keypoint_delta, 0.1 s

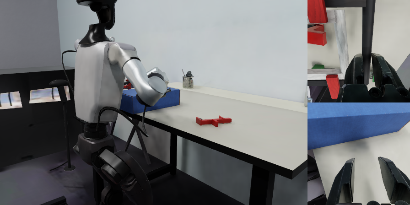R 17 236 1101, -3 55 83, 92 -31 24, 31. L -217 226 1458, 7 99 9, -55 11 -82, 12. Camera 317, 0 23 97, 100 0 0

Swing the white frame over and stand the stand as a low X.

R516486490510506499516486505 L497462492520498528506496509
